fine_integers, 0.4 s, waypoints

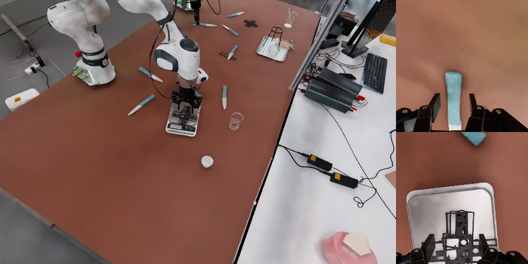R 542 -535 62, 0 2 -100, 97 24 0, 66. L 161 330 29, 11 22 -97, -42 89 15, 46. Camera 866 -1163 848, -21 55 -81, 88 46 8
54214,-53492,6214,-19297,-24618,-147,6576,16118,32996,2939,-6261,29097,2850,4575

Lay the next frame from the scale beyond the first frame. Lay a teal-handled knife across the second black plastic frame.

54094,-53408,5232,-19254,-24766,-6,6585,15349,32593,1648,-6288,29252,2410,4597
